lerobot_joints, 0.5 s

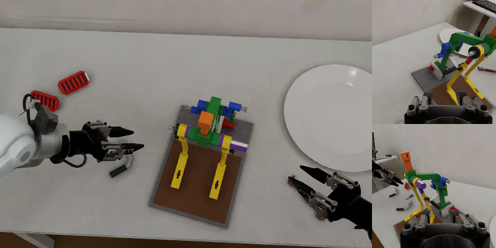R joints -11 -2 -65 113 72 17 -20, 418 -208 221, 59 72 -37, 72 -67 -16, 39. L joints 24 -27 27 -97 -62 28 27, 487 145 173, 36 -72 -60, -74 -61 28, 49. Camera 113 -1 1092, 42 3 -91, 8 -100 0
{"right_j1.pos": -10.9, "right_j2.pos": -2.3, "right_j3.pos": -64.6, "right_j4.pos": 112.9, "right_j5.pos": 72.3, "right_j6.pos": 17.2, "right_j7.pos": -20.2, "right_grip.pos": 44, "left_j1.pos": 23.6, "left_j2.pos": -26.5, "left_j3.pos": 27.3, "left_j4.pos": -97.0, "left_j5.pos": -61.7, "left_j6.pos": 28.4, "left_j7.pos": 26.8, "left_grip.pos": 54}

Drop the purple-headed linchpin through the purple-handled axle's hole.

{"right_j1.pos": -10.9, "right_j2.pos": -2.3, "right_j3.pos": -64.6, "right_j4.pos": 112.9, "right_j5.pos": 72.3, "right_j6.pos": 17.2, "right_j7.pos": -20.2, "right_grip.pos": 45, "left_j1.pos": 12.7, "left_j2.pos": -28.4, "left_j3.pos": 36.8, "left_j4.pos": -91.7, "left_j5.pos": -41.3, "left_j6.pos": 21.3, "left_j7.pos": 39.6, "left_grip.pos": 37}
